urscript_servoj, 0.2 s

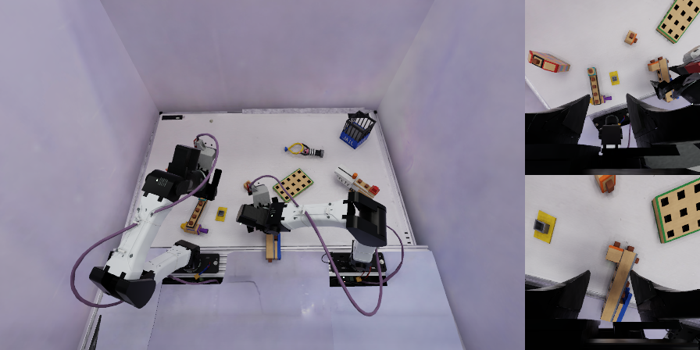R joints 76 102 68 -34 32 54, 153 45 60, 58 18 -79, 28 -96 -1, 81. L joints -20 58 68 -66 0 0, 204 234 220, 53 -19 -83, -34 -94 0, 70. Camera -178 27 953, 51 1 -86, 0 -100 -2
servoj([1.3299, 1.7771, 1.1809, -0.5924, 0.5542, 0.9458]) # right
rq_move(4) # right
servoj([-0.3413, 1.0121, 1.1883, -1.1524, 0.0054, 0.0027]) # left
rq_move(38) # left

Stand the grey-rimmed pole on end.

servoj([1.4113, 1.7323, 1.2597, -0.8685, 0.6988, 1.2559]) # right
rq_move(2) # right
rq_move(37) # left
